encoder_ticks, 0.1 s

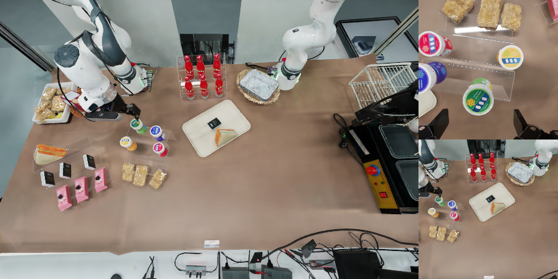R joints 8 -18 11 -139 4 121 21, 416 146 285, 0 -1 -100, -7 -100 1, 87. Camera 818 536 948, -38 -2 -92, 4 100 -4
2140,1838,2171,464,2096,3429,2286,87

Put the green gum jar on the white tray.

2141,1844,2172,455,2099,3446,2288,87
